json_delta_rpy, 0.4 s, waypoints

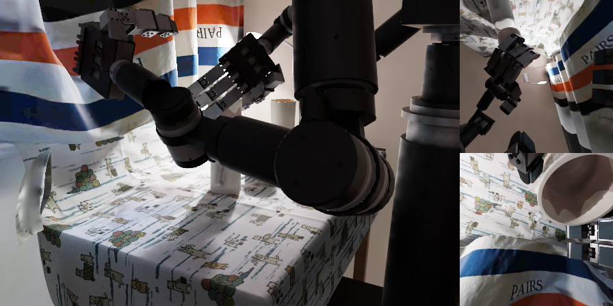R 444 19 213, 78 -23 -59, -39 -91 -16, 63, tips -109 -52 140, -135 -143 135, -96 -145 137, -71 -164 130. L 457 251 377, -34 -94 -3, 86 -30 -42, 114, tips -109 42 144, -159 173 130, -135 195 129, -108 214 121. Camera -87 921 377, 47 -84 -26, -87 -49 0

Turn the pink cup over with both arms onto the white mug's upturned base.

{"right": {"position": {"x": -3.5, "y": 0.6, "z": -23.7}, "rotation": {"roll": -0.7, "pitch": 0.8, "yaw": 0.1}, "grip": 0.54, "thumb": {"thumb_x": -0.4, "thumb_y": 0.2, "thumb_z": 0.1}, "index": {"index_x": -0.1, "index_y": -0.1, "index_z": 0.2}, "middle": {"middle_x": 0.3, "middle_y": 0.3, "middle_z": 0.0}}, "left": {"position": {"x": 2.0, "y": 0.7, "z": -1.5}, "rotation": {"roll": 0.2, "pitch": 0.1, "yaw": 0.2}, "thumb": {"thumb_x": 0.3, "thumb_y": 0.1, "thumb_z": 0.0}, "index": {"index_x": -0.4, "index_y": 0.4, "index_z": -0.2}, "ring": {"ring_x": -0.1, "ring_y": 0.1, "ring_z": -0.1}}}
